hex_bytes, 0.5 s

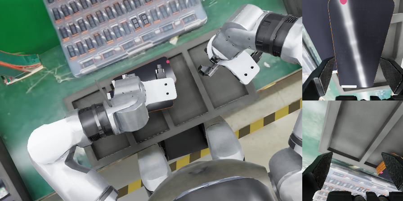R 119 646 132, 0 100 1, -65 1 -76, 81. L -63 653 31, 1 100 0, 21 -1 -98, 74. Camera 741, -6 100 4, 100 6 0

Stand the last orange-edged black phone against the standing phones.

83B7A88087F98028940018507E07F28077FC72A9A9
